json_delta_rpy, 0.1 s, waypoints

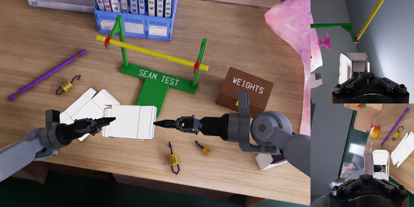R 398 57 281, -7 97 -23, 26 -21 -94, 1. L 408 187 214, 30 -84 46, -26 40 88, 2. Camera 92 -6 1163, 38 8 -92, 21 -98 0

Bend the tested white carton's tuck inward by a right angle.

{"right": {"position": {"x": 0.3, "y": 5.5, "z": 2.7}, "rotation": {"roll": 13.2, "pitch": 1.9, "yaw": 3.1}}, "left": {"position": {"x": 0.7, "y": 0.7, "z": -0.5}, "rotation": {"roll": 0.4, "pitch": 0.1, "yaw": 0.1}, "grip": 0.00}}
